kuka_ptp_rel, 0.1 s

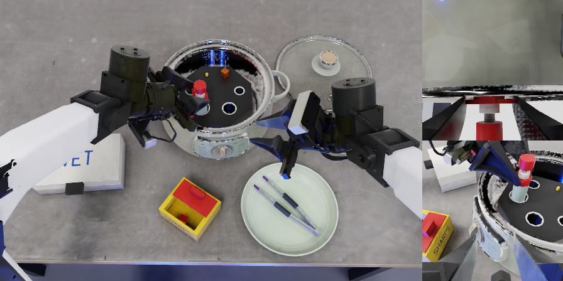R joints 19 86 55 -9 -43 -32, 334 -65 158, 29 82 -50, 94 -33 0, 35. L joints -22 100 67 -4 25 -161, 425 51 143, 49 -67 -56, 80 60 -1, 44. Camera -1 5 754, 47 2 -88, 4 -100 0

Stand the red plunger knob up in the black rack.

R: PTP_REL {A1 0.24, A2 1.12, A3 1.97, A4 -1.33, A5 -0.30, A6 -0.65}
R: GRIP(34.2)
L: GRIP(29.7)
